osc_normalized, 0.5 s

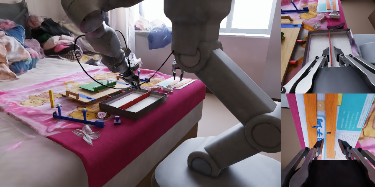R 323 -451 20, 1 0 -100, 99 12 1, 50. L 281 56 87, 6 -65 -76, -99 -10 1, 15. Camera -461 948 466, 59 -73 -33, -78 -63 0

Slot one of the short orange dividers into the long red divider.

[0.007, -0.002, -0.021, 0.001, -0.004, 0.001, 0.07, 0.000, 0.000, 0.000, 0.000, 0.000, 0.000, 0.68]
